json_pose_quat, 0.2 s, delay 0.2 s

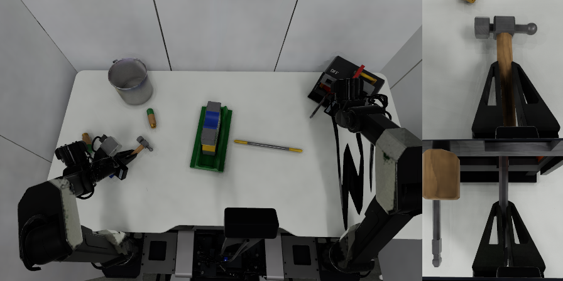R 427 -359 80, 51 -38 -77, -60 -80 0, 8. L 286 317 43, 62 -54 -58, -65 -76 1, 15. Camera 8 42 824, 39 3 -92, 3 -100 -2
{"right": {"position": [0.427, -0.359, 0.080], "rotation": [0.106, 0.894, -0.295, 0.321], "gripper": 0.008}, "left": {"position": [0.286, 0.317, 0.043], "rotation": [0.163, 0.833, -0.308, 0.430], "gripper": 0.015}}

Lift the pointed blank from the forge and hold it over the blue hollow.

{"right": {"position": [0.413, -0.350, 0.081], "rotation": [0.107, 0.891, -0.299, 0.325], "gripper": 0.000}, "left": {"position": [0.285, 0.317, 0.043], "rotation": [0.162, 0.833, -0.308, 0.430], "gripper": 0.000}}
